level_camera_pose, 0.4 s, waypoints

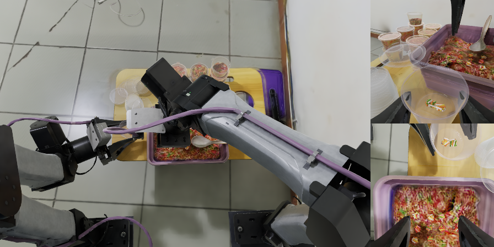R -43 608 171, -34 94 1, -7 -4 100, 45. L -137 651 184, 89 15 44, 44 -1 -90, 44. Camera 727, 2 95 30, 100 -2 0
R489652293466594501493496600045 L466663296589515544544499410044

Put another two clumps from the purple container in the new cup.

R502660291485599501488497599047 L466663296589515543544499410043
